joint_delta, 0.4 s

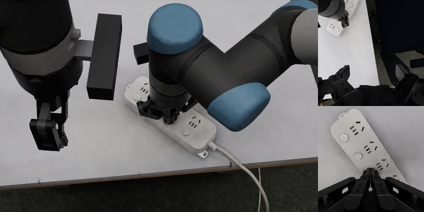R joints -196 -81 129 -138 -90 25, 265 -37 50, 0 0 -100, 20 -98 0, 1. L joints -205 -115 116 -88 -89 17, 175 121 295, 1 4 -100, -99 16 0, 85. Camera -84 18 807, 44 -4 -90, -10 -100 0

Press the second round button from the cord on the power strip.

R500476487538500500540
